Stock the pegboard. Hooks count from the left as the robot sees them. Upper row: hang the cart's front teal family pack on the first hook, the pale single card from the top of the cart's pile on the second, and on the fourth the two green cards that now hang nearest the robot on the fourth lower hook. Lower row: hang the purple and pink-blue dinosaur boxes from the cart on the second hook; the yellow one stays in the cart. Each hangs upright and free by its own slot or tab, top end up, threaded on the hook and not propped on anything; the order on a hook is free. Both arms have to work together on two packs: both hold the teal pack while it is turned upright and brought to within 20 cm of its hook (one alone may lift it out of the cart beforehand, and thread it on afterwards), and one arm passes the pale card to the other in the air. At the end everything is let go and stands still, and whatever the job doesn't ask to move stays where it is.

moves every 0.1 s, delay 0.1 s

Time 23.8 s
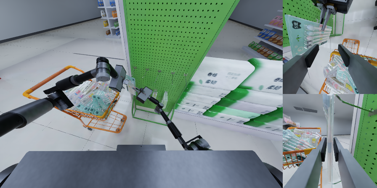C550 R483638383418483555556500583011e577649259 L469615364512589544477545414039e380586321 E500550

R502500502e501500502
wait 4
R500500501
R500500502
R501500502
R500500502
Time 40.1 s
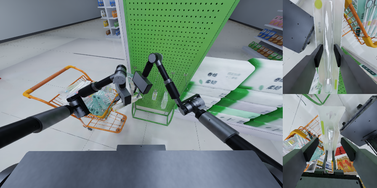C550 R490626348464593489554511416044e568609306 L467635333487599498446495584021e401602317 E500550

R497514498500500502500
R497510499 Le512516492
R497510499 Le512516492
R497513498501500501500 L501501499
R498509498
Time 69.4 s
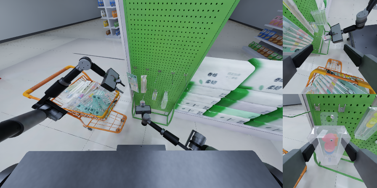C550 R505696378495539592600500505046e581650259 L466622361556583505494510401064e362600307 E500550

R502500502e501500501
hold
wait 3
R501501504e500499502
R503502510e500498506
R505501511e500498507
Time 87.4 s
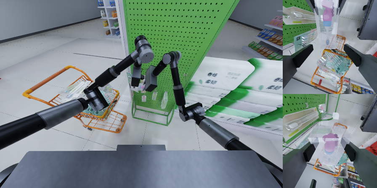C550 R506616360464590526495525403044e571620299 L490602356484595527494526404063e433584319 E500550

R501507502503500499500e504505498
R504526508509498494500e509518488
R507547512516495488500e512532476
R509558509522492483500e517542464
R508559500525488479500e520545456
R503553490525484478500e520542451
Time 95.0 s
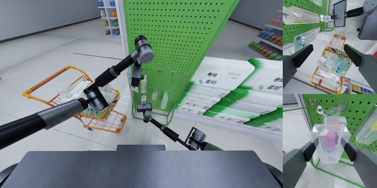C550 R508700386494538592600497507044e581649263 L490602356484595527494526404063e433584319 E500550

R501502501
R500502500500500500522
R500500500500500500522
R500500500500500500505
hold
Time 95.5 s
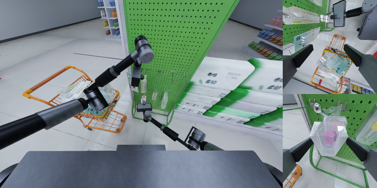C550 R508700386494538592600498507066e581648264 L490602356484595527494526404063e433584319 E500550

hold
hold
R500499499
R500498498
R500493489
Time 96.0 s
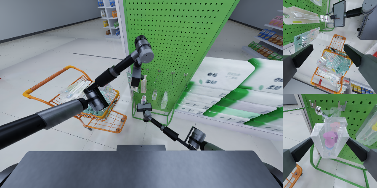C550 R508699386494538592600498507066e582649263 L490602356484595527494526404063e433584319 E500550

R502488481
R503485474500500500494
R502482469500500500494
R501490481500500500487
R501499495500500500487
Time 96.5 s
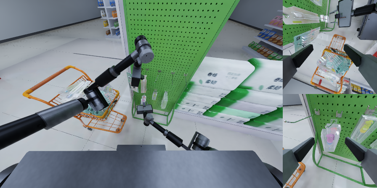C550 R508692374494538592600498507052e586652256 L490602356484595527494526404063e433584319 E500550

R501500500499500500487
R500500500500500500487
R500500500500500500489
R500500500499500500493
hold
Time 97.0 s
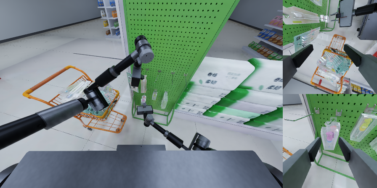C550 R509692374494538592600498507033e587652255 L490602356484595527494526404063e433584319 E500550

hold
hold
R508502499501502500500e502501498
R529506497503506499500e510503492
R552509493506510498500e520506486
R569509488509513497500e528507480
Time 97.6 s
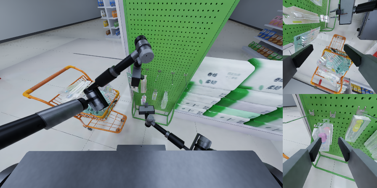C550 R521692374503533595600497498033e592653252 L490602356484595527494526404063e433584319 E500550

R576503483512513497500e533507476
R576497477514512498500e536505473
R570492474515510499500e535503473
R557488474515506499500e531501475
R540488478512503499500e525500480
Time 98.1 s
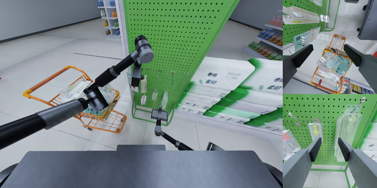C550 R561688362524503597597499476033e607656240 L490602356484595527494526404063e433584319 E500550

R523493486507502500500e514499488
R508498495e505500496
hold
hold
hold
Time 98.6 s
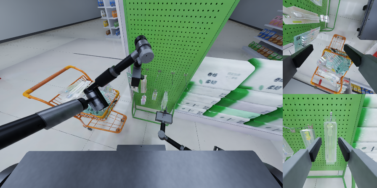C550 R565687359525499597597500475033e612656238 L490602356484595527494526404063e433584319 E500550

hold
R504501512e500499508
R510503536e499498523
R511502540e498497526
R506499520e499498513
R502499504
hold
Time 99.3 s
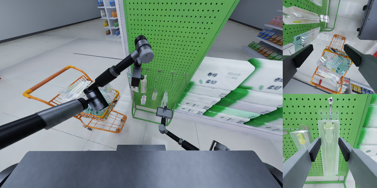C550 R568687371526499597597500474033e611655244 L490602356484595527494526404063e433584319 E500550

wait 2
R499501502
R499502505
R500501503500500500494
R500500500500500500494e497501495
R500500500500500500487e497501495
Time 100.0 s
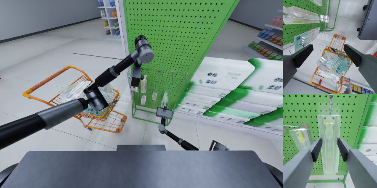C550 R568688372525499597597499475028e611655244 L490602356484595527494526404063e433584319 E500550

R501500501500500500487
R500500500500500500488
R500500500500500500494
R500500500500500500494
R500499498500500500494
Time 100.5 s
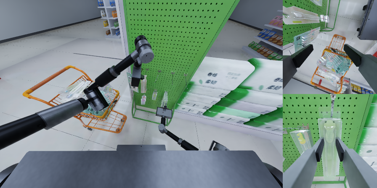C550 R568688372525499597597500475021e610655244 L490602356484595527494526404063e433585319 E500550

R499498496499500500504
R499496493
R499495490
R499495489e499502485
R499495490e498502485
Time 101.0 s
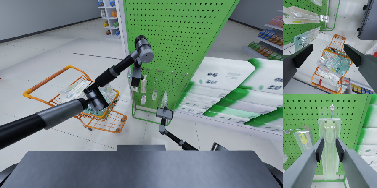C550 R567686368525500597597499475021e611655240 L490602356484595527494526404063e433585319 E500550

R499497488
R497498486
R498500491
R497488490
R495475484
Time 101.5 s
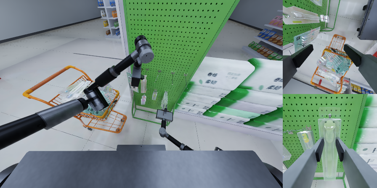C550 R566682362525500597597500475021e612656234 L490602356484595527494526404063e433585319 E500550

R497463490
R498454498
R499452500
R498452500
R498451500
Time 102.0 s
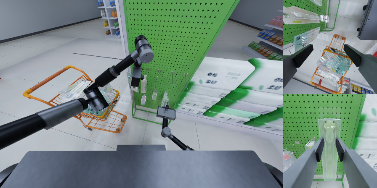C550 R564659360525500597597499475021e614656230 L490602356484595527494526404063e433585319 E500550

R498452500
R498451500
R498451500
R500458504
R502465508
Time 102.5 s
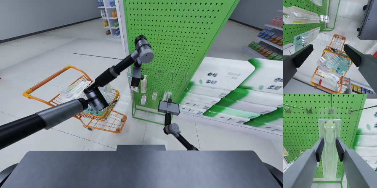C550 R563635359525501597597499475021e611656231 L490602356484595527494526404063e433585319 E500550

R502474507
R501481505e492501503
R501489503e493501499
R501495501
R500498501
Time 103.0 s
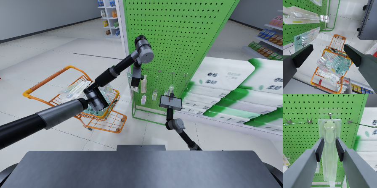C550 R564626362525500597597500475021e609656235 L490602356484595527494526404063e433585319 E500550

hold
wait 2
R502499501e501500500
R503497503e502500502
R503497503e502500503
R502498501e501500501
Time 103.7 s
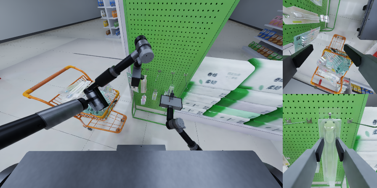C550 R565626363525501597597500475021e609656235 L490602356484595527494526404063e433585319 E500550

hold
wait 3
R501499505e500500503
R503499513e500499510
R503499514e501499511
R502499507e500499505
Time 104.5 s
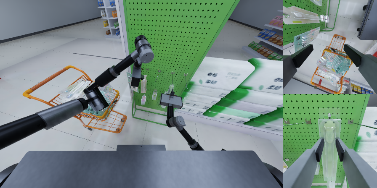C550 R566625367525501597597500475021e609656237 L490602356484595527494526404063e433585319 E500550

hold
hold
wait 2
R501502503
R502504506
R503505508
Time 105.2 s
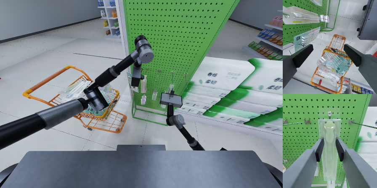C550 R566626368525501597597499475021e609656239 L490602356484595527494526404063e433585319 E500550

R503505508
R503503510
R504500513
R503499510
R503500510
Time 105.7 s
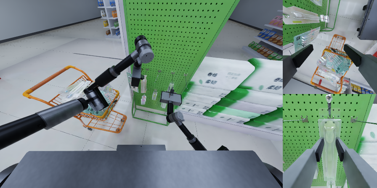C550 R568627374525501597597499475021e610655242 L490602356484595527494526404063e433585319 E500550

R504500512
R504499510
R503499510
R503500512e497499505
R503500509e497500503
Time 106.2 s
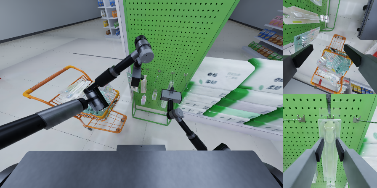C550 R570627380525500597597499475021e610654246 L490602356484595527494526404063e433585319 E500550

R502501504
R501502501
R500501500501500500514
R500501500500500500511
hold
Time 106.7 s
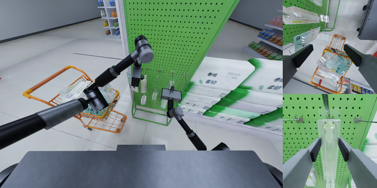C550 R570627381525500597597500475033e609654246 L490602356484595527494526404063e433585319 E500550

hold
hold
hold
R500499499
R499498497
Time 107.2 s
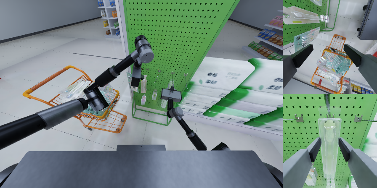C550 R570627381525500597597500475033e609654246 L490602356484595527494526404063e433585319 E500550

R497493489
R495488482
R493483475
R492480470
R494488483
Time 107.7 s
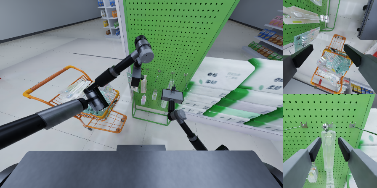C550 R568619371526500597597500474033e608655243 L490602356484595527494526404063e433585319 E500550

R498498497
hold
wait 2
R501509498500501500500e499501494
R505532494500503501500e496503479
R506556488500504501500e492503465
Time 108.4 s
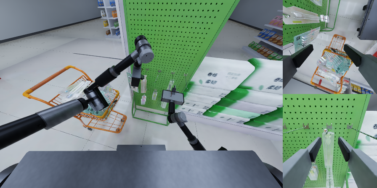C550 R569624369528499596596501472033e606656237 L490602356484595527494526404063e433585319 E500550

R502569481499504500500e490502458
R497565478e490500462
R496543484e494499474
R498517493e498500489
R499504498
